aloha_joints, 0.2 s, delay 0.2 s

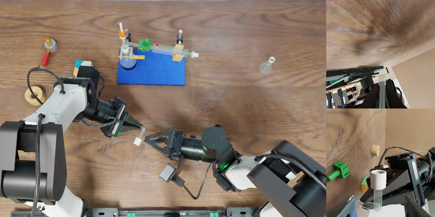R joints 42 99 16 69 -35 -100, 204 58 127, 22 95 -20, 1 20 98, 48. L joints -5 103 57 -54 53 -51, 255 95 103, -15 -79 -59, 82 -44 37, 7. Camera 31 33 906, 32 -1 -95, -1 -100 1
[-0.091, 1.791, 1.002, -0.937, 0.933, -0.893, 0.08, 0.731, 1.723, 0.278, 1.208, -0.612, -1.744, 0.52]

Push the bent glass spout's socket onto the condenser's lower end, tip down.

[-0.091, 1.791, 1.002, -0.937, 0.933, -0.893, 0.00, 0.746, 1.744, 0.291, 1.212, -0.599, -1.736, 0.53]
